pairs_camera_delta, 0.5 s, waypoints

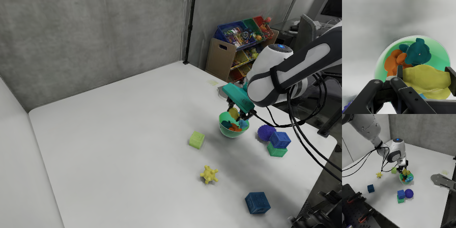R 292 4 779, -13 61 79, -48 -73 49, 60. Camera 655, 4 -75 -67

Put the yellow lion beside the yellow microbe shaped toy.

position x=-5 y=-6 z=-21 rotation rx=-0.2 ry=+0.4 rz=-0.2 grip=-40
